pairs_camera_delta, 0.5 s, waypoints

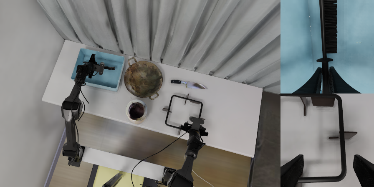R 328 194 1360, 19 -28 94, 96 26 -12, 76. L -308 -197 1524, 12 -26 96, -20 94 27, 11. Camera 1484, 0 -27 -96

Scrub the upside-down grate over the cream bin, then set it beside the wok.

R: position x=+41 y=-17 z=+18 rotation rx=-2.8 ry=-2.9 rz=-0.3 grip=+1 | L: position x=+1 y=+5 z=+20 rotation rx=-1.1 ry=+0.0 rz=+0.0 grip=-5
